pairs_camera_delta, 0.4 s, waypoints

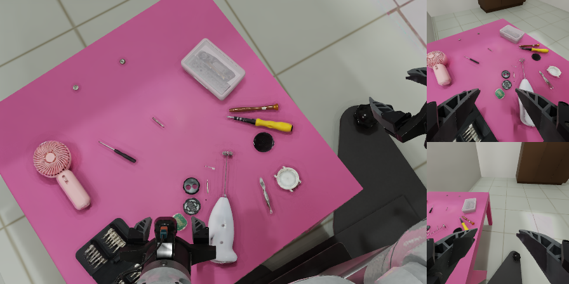R 304 -86 1025, -51 -46 73, 79 -58 19, 79. L -72 137 1037, 0 -41 91, 100 -1 0, 67. Camera 1133, 0 -27 -96

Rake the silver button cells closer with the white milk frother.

L: position x=+88 y=+25 z=+37 rotation rx=+1.7 ry=+0.6 rz=+2.8
